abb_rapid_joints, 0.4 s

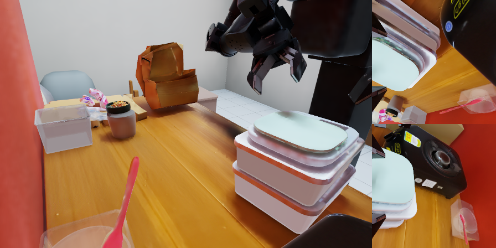R joints -12 -23 60 -129 -79 28 -58, 283 132 224, 52 62 -59, 37 -78 -50, 74. L joints 54 42 38 -128 151 37 48, 264 301 218, 45 -51 -73, 62 -41 67, 66. Camera 659 462 341, -42 -81 -41, -89 46 2
T_ROB_R: MoveAbsJ [-12.4,-22.7,59.6,-128.9,-78.8,27.8,-57.7], vmax, fine, tool0;
T_ROB_R: g_MoveTo 74.1;
T_ROB_L: MoveAbsJ [54.4,42.4,38.2,-128.4,150.5,36.9,48.0], vmax, fine, tool0;
T_ROB_L: g_MoveTo 66.5;

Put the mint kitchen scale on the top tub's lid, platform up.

T_ROB_R: MoveAbsJ [-12.1,-23.2,59.7,-129.5,-78.5,27.7,-57.6], vmax, fine, tool0;
T_ROB_R: g_MoveTo 73.4;
T_ROB_L: MoveAbsJ [54.7,42.6,38.7,-128.1,151.1,37.5,47.9], vmax, fine, tool0;
T_ROB_L: g_MoveTo 67.7;
